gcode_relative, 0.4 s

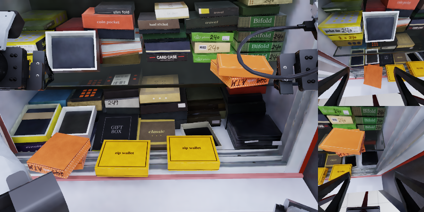R 194 -269 296, 78 -3 -62, 0 -100 5, 98. L 191 272 303, 84 -1 -54, -1 -100 0, 98. Camera -228 -9 495, 85 3 -52, 4 -100 -1

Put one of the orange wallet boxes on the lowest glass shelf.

T1 G91 G1 X11.9 Y22.7 Z6.2 A-10.4 B4.5 C3.3 S89.8
